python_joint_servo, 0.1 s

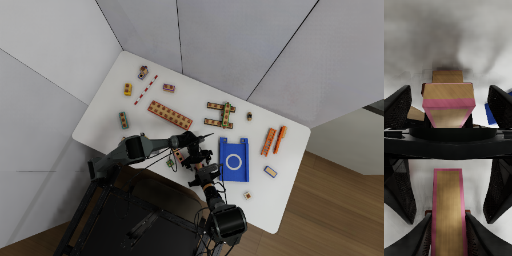R joints 38 101 -8 -3 -42 -2, 204 -117 41, 48 50 -72, 72 -70 0, 31. L joints -50 135 -94 -36 55 -74, 219 -105 30, -35 -37 -86, 72 -69 1, 82. Camera 153 -96 1151, 20 10 -97, 42 -91 0
right.servo_j([0.671, 1.763, -0.148, -0.055, -0.739, -0.041])
right.gripper.move(0.031)
left.servo_j([-0.866, 2.348, -1.639, -0.625, 0.967, -1.295])
left.gripper.move(0.082)

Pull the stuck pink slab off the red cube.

right.gripper.move(0.000)
left.servo_j([-0.872, 2.366, -1.644, -0.632, 0.960, -1.293])
